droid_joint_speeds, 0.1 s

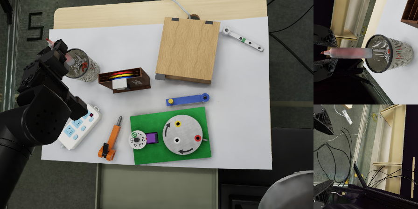R joints 8 -8 -19 -116 11 44 43, 486 -335 195, 79 22 -57, 27 -96 0, 92. L joints 67 69 38 -105 -86 -4 -28, 378 632 217, 64 37 -67, -50 86 -1, 24. Camera 147 216 865, 10 17 -98, 3 -99 -17

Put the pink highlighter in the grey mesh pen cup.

[0.00, 0.00, 0.00, 0.00, 0.00, 0.00, 0.00, 0.00, -0.24, 0.23, -0.63, 0.22, 0.08, 0.37, 0.07, 0.91]
